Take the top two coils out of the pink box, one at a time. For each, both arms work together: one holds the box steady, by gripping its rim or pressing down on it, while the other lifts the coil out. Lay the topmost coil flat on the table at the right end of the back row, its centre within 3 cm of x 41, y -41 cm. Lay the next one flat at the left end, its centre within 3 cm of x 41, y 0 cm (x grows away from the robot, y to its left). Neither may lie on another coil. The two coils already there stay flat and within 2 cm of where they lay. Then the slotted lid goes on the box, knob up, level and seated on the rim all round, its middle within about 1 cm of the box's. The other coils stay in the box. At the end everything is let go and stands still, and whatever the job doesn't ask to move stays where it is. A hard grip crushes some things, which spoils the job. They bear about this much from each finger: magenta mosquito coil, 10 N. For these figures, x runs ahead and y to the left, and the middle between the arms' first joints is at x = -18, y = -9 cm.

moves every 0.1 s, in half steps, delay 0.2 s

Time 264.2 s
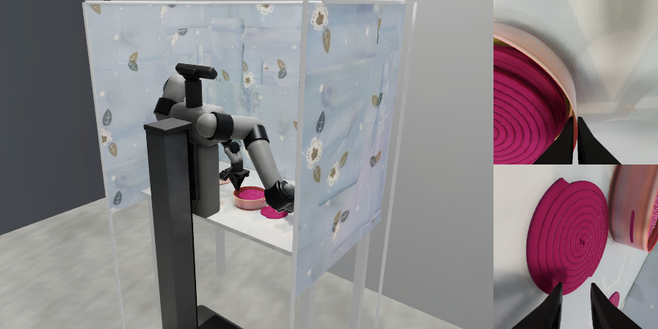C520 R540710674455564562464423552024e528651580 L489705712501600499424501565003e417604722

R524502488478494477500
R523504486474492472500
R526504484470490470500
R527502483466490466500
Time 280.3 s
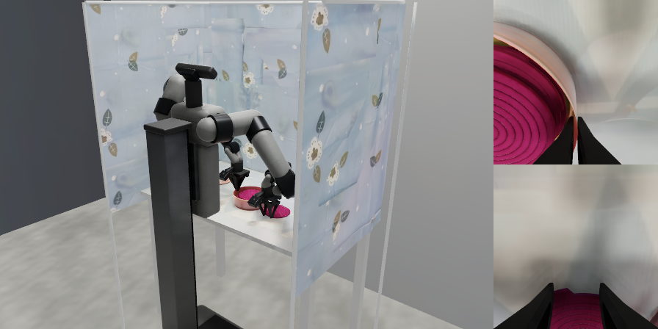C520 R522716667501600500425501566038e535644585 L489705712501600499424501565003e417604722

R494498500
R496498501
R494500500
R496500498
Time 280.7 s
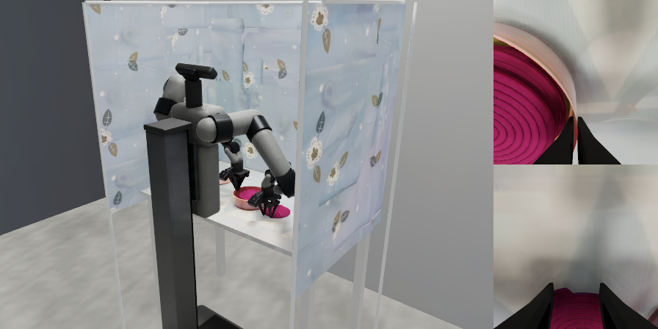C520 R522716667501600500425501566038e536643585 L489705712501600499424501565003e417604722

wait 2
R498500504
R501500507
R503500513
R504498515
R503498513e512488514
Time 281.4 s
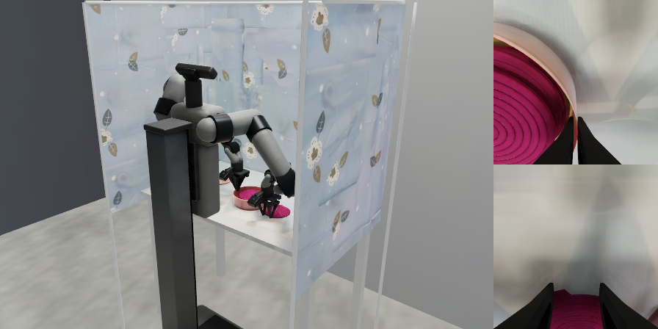C520 R522716668500600500425500566038e536643586 L489705712501600499424501565003e417604722

R506498510501500502500e513484513
R514496514
R519498513
R514498514
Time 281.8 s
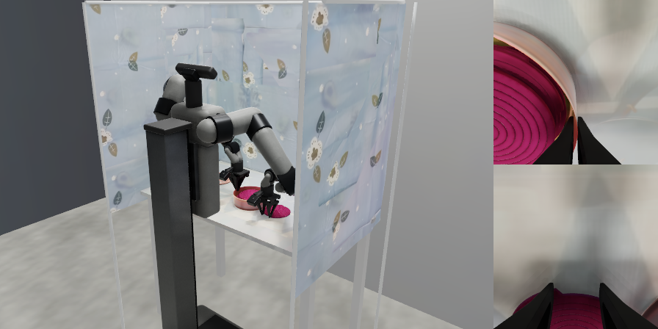C520 R521717669499600500424500565038e537642588 L489705712501600499424501565003e417604722

R512496514
R512496514502504499500
R512496514
R513496515e510490512
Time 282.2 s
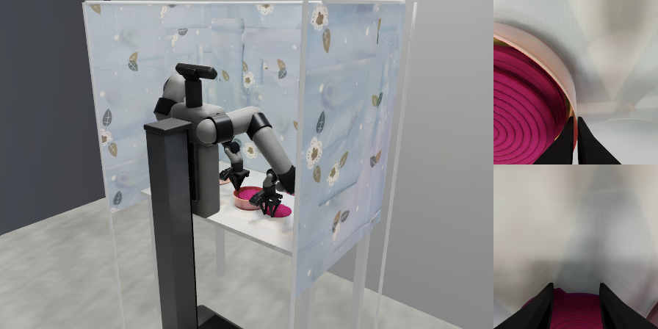C520 R523717670500600499425500566038e538642589 L489705712501600499424501565003e417604722

R516496516e512488514
R516496516
R512498511500504500500
R506498513
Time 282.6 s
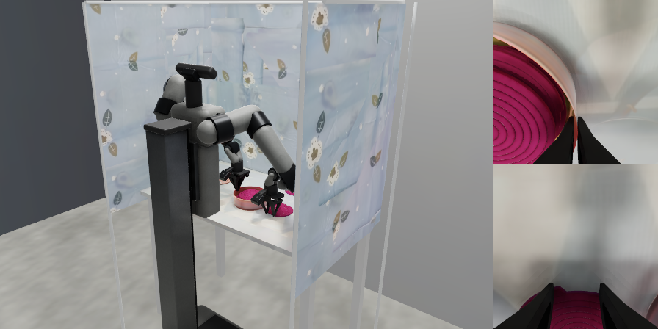C520 R526716672500600500426501567038e539641591 L489705712501600499424501565003e417604722

R507496515503504500500
R511496517503506500500
R512498514
R514496517502506499500
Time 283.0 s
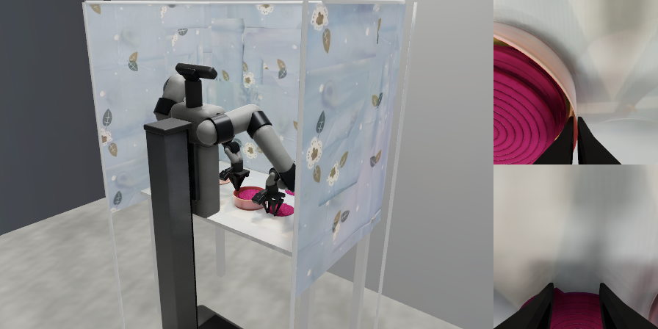C520 R526717673500600499427500568038e539641592 L489705712501600499424501565003e417604722

R514496514e507492512
R513496515502508499500e508490509
R510496515502510499500
R507498512500510500500
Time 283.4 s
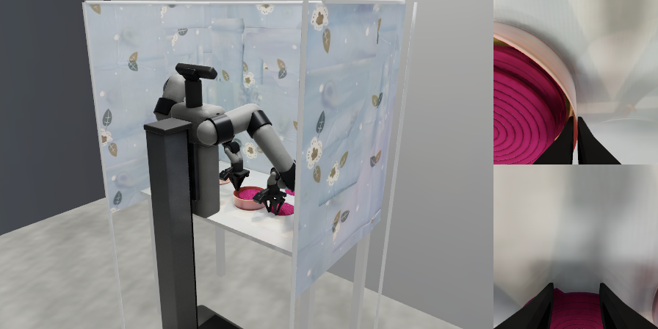C520 R528716676500600500430500571038e539641593 L489705712501600499424501565003e417604722

R506500513500510500500
R507500515500510500500
R507498515500512500500
R506498513500514500500
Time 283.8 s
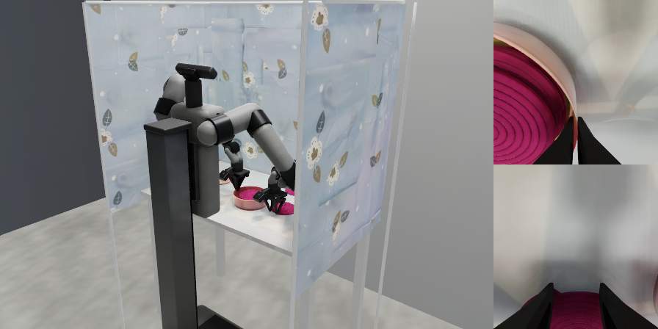C520 R529717677500600500434500575038e540641594 L489705712501600499424501565003e417604722

R507498515502514499500
R510498515502514499500e504494507
R506498510500512500500e506492508
R506498510500510500500
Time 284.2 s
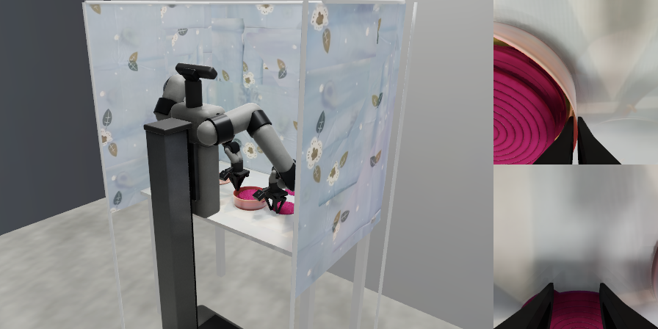C520 R531716680500600500442500582038e539641595 L489705712501600499424501565003e417604722

R509496514500514500500
R509498514500516500500
R504498515500514500500
R506498510500510500500
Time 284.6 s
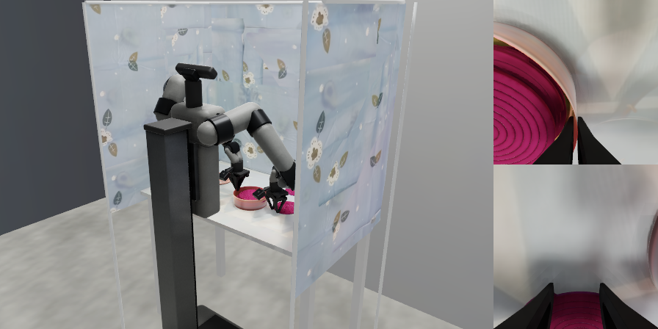C520 R531716681500600500448500585038e540641596 L489705712501600499424501565003e417604722

R505500509501510502500e505492506
R508502509500514500500e505492506
R500500500500500500500
R500500500500500500500
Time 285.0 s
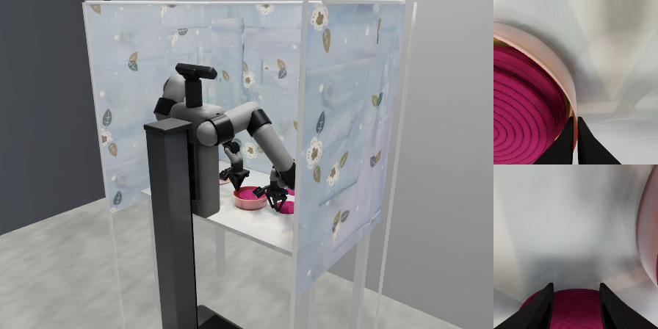C520 R532716684500600500455500589038e540641597 L489705712501600499424501565003e417604722

hold
hold
hold
hold
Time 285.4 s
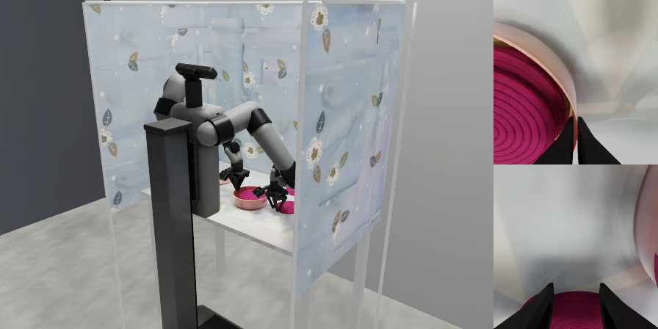C520 R532716684500600500456500590038e540641597 L489705712501600499424501565003e417604722

R504498505500504500513
R508498506500508500513
R509500508500510500508
R509500508502508499500
